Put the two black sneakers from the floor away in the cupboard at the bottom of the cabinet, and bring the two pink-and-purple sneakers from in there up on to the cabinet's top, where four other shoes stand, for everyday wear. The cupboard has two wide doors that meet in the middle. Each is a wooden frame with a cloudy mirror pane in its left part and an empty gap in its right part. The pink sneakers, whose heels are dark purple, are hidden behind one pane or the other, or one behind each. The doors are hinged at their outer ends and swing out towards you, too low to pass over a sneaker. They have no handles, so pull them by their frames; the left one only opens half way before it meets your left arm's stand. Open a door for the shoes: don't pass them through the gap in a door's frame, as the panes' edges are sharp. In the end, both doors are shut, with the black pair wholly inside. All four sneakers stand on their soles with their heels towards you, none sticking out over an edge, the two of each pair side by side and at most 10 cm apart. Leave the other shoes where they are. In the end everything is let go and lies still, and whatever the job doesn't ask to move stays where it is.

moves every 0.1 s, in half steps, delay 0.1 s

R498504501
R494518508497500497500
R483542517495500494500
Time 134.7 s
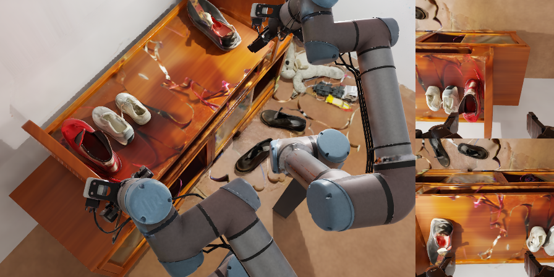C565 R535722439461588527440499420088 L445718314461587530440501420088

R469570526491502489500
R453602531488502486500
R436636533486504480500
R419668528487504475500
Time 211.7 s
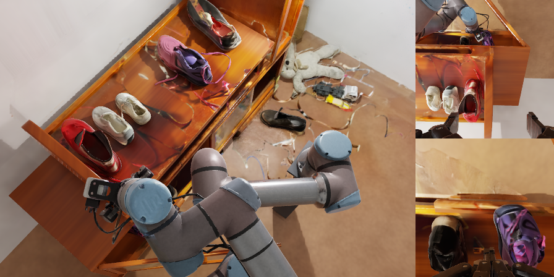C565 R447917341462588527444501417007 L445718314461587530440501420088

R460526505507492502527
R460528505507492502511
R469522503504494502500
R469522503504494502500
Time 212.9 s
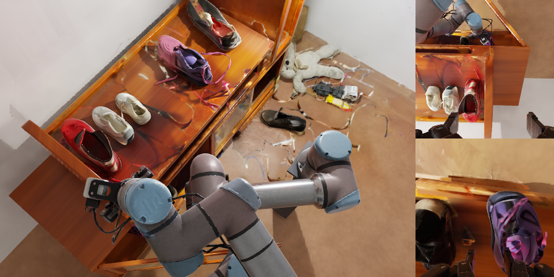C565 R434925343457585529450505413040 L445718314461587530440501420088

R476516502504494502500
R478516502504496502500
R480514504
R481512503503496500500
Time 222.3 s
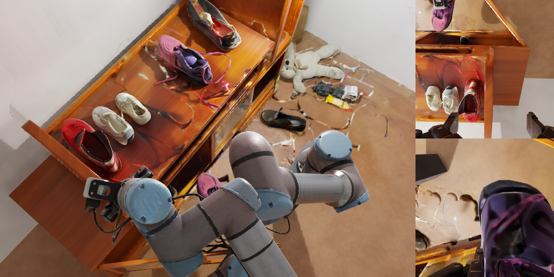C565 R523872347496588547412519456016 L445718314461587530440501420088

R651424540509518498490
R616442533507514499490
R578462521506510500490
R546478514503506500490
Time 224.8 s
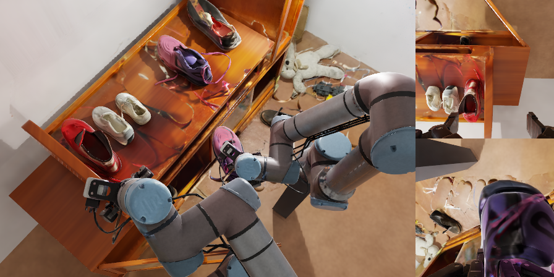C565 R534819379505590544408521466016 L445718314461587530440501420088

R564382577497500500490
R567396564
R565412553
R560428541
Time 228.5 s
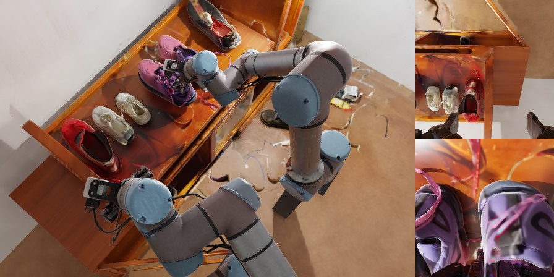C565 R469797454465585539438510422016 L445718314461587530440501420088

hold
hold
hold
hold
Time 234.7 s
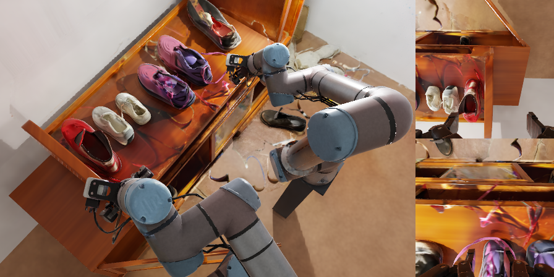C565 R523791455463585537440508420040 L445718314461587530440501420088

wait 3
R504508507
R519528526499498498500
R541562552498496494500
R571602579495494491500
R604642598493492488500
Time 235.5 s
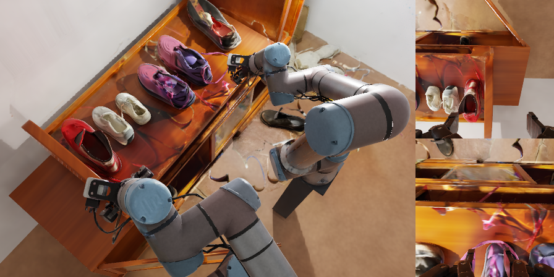C565 R525794458463586536441508420040 L445718314461587530440501420088

R635678608491490489500
R615648584492492491500
R634666576492490494500
R651680561491490495500
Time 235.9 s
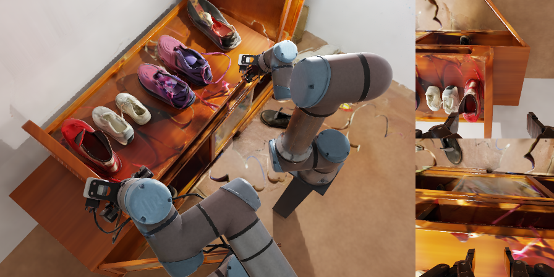C565 R538812470466589532444508418040 L445718314461587530440501420088

R670700548490488498500
R638662533493490498500
R641664515494490502500
R635660496495490504500
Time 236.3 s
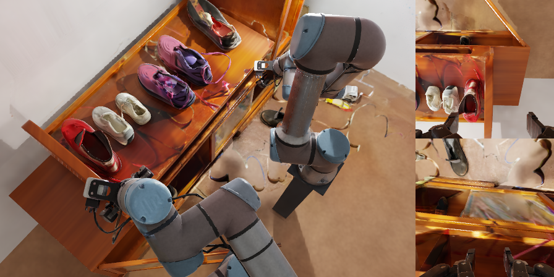C565 R556833477466590527448506415040 L445718314461587530440501420088

R634660482498492507500
R623648472498492507500
R601626468501494507500
R572592471502496506500
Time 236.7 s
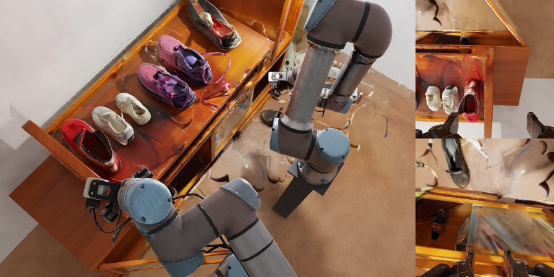C565 R572852476463590524451504413040 L445718314461587530440501420088

R546560480
R525534487
R512518493
R506508498
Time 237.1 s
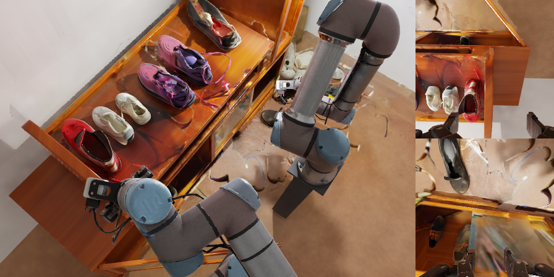C565 R579861473461589525452504412040 L445718314461587530440501420088

R503504497
hold
hold
hold
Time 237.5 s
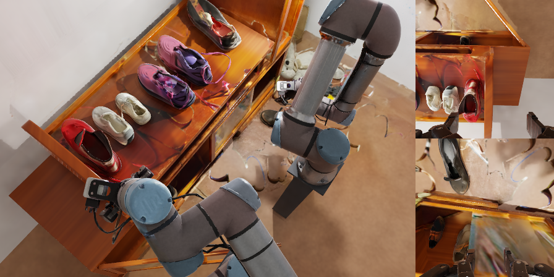C565 R580861472461589525452504412040 L445718314461587530440501420088

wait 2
R505508506
R521528522497496500500
R546562545497494500500
R577602566497490500500
R608646585497486503500
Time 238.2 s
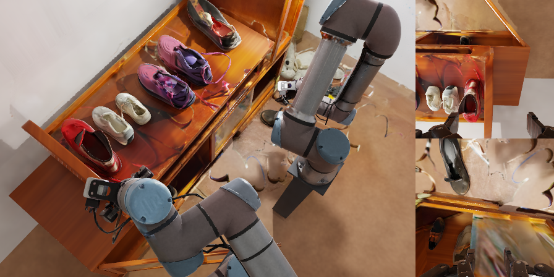C565 R582865475461589524453503412040 L445718314461587530440501420088

R634690594497482503500
R611658574498486504500
R624684570498484504500
R635710561500482506500
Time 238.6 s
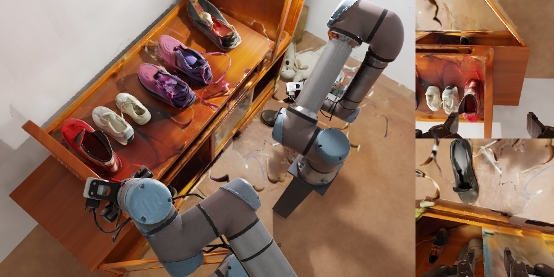C565 R595883485459589520459502409040 L445718314461587530440501420088

R608672545500486506500
R620702537501484507500
R623724525502482509500
R598680514501486507500
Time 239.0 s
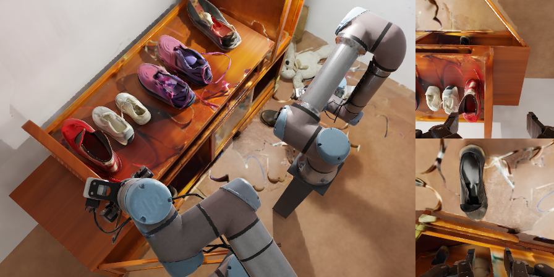C565 R610906491455588517465500406040 L445718314461587530440501420088

R599700503502484509500
R596706490503484510500
R591714478506484510500
R581706472506486510500
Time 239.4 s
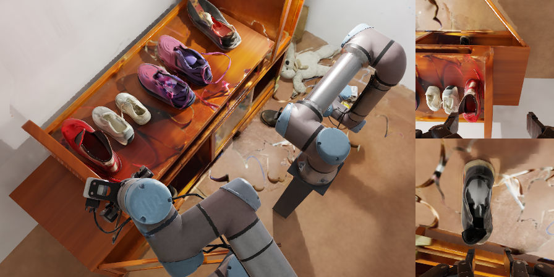C565 R622931492451586515471500404040 L445718314461587530440501420088

R565680469506488510500
R545636473504490507500
R529588481502494506500
R517550489
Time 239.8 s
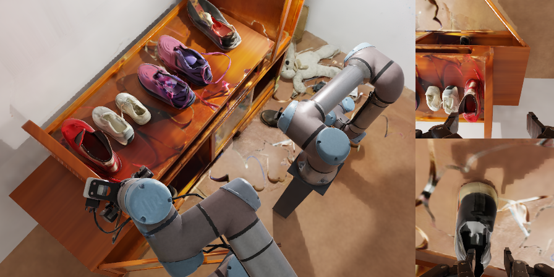C565 R631953489447583514476501403040 L445718314461587530440501420088

R508526494
R503512497
R502506499
hold
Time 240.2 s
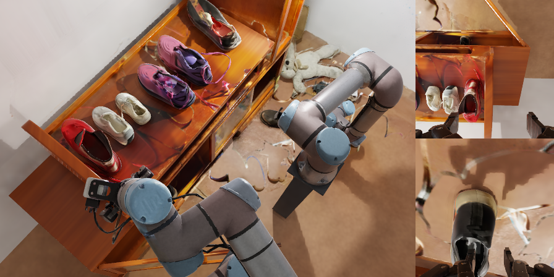C565 R632957488446583514478501403040 L445718314461587530440501420088

hold
hold
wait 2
R491504502500502500506
R481512503500502500506
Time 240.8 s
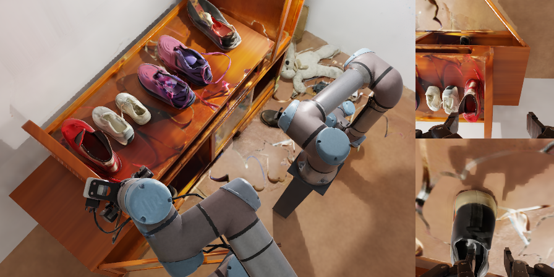C565 R632958487445583514478501403040 L445718314461587530440501420088

R471518503502504499506
R463526502500504500506
R461528504500506500500
R460530502
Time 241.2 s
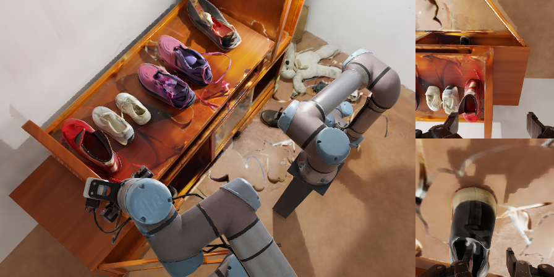C565 R629959488446583515476502403046 L445718314461587530440501420088

R466526503
R470530502
R474534503
R477538504
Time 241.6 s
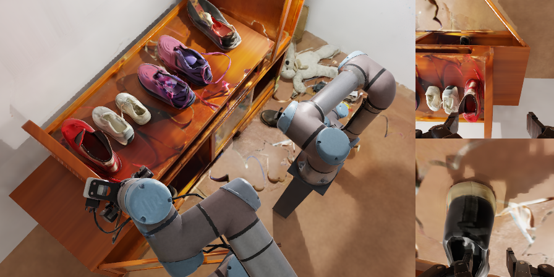C565 R625963488446583515475501403046 L445718314461587530440501420088

R478542505
R480544507
R480544507
R480544507
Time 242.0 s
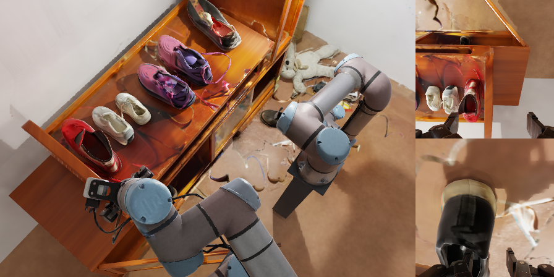C565 R623968489446583516474501403046 L445718314461587530440501420088

R481542505
R485532504502502499460
R490522503502502499460
R493512501500502500460
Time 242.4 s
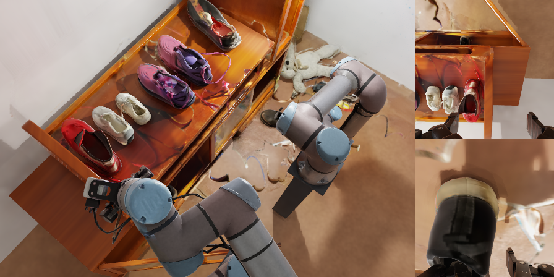C565 R621972489446583516474502403046 L445718314461587530440501420088

R496508498
R497504500500500500467
R499502498500500500482
R499502498500500500485
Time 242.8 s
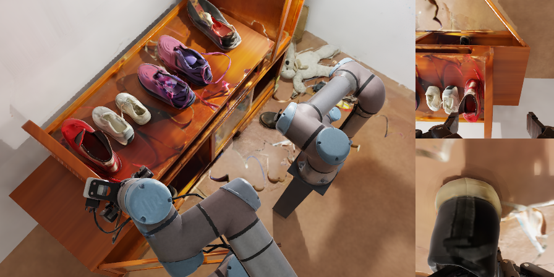C565 R620973490446583516473502404016 L445718314461587530440501420088

R499500498500500500485
R499500498500500500485
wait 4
R507496496
R515494493
R522492489
R528490490
R531488490
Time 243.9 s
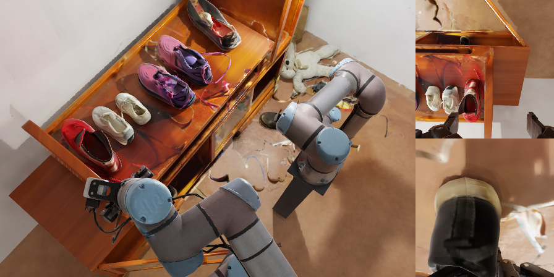C565 R621973489446583517473502404016 L445718314461587530440501420088

R529488491
R522478495
R517466499
R510458499
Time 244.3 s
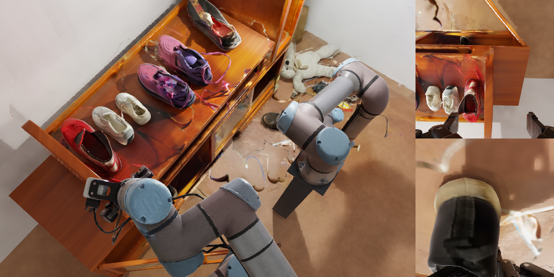C565 R623972487446583516473502404015 L445718314461587530440501420088

R508452501
R507458502
R507468502
R505478503
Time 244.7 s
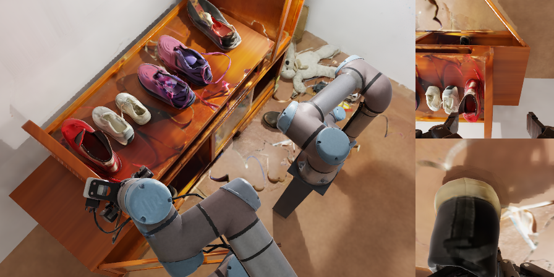C565 R624968487446583516473501404015 L445718314461587530440501420088

R505486503
R505492503
R505494503
R505494503
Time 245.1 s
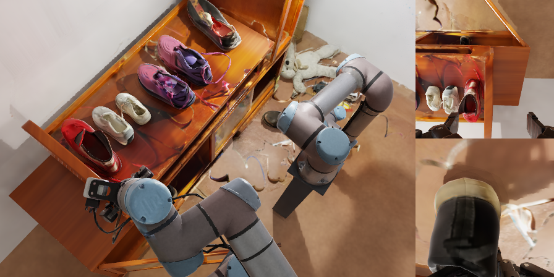C565 R624966487446583516473502404015 L445718314461587530440501420088

R504496502
R504496502
hold
hold
hold
